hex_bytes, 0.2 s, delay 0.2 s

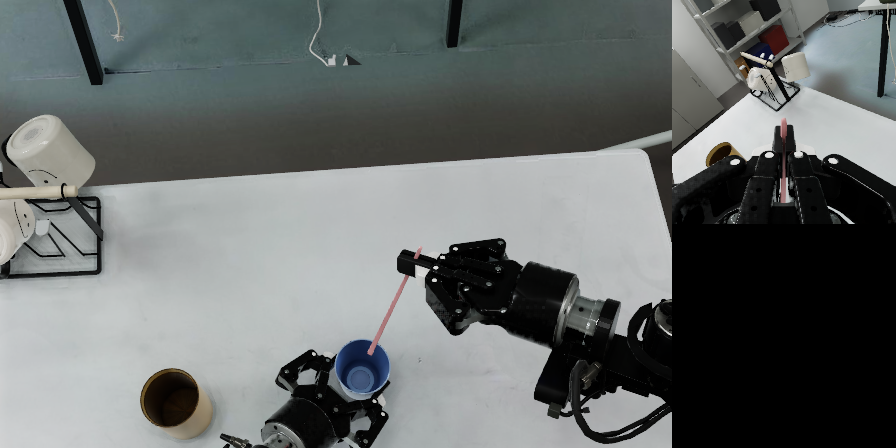R 77 738 268, -87 29 41, 50 40 77, 4. L 36 967 207, 57 50 65, -75 0 66, 64. Camera 1021, 0 92 39, 100 0 0

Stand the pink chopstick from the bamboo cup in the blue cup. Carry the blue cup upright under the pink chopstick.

66886F8957FD7F9806FFF8007FB800800800800BA1
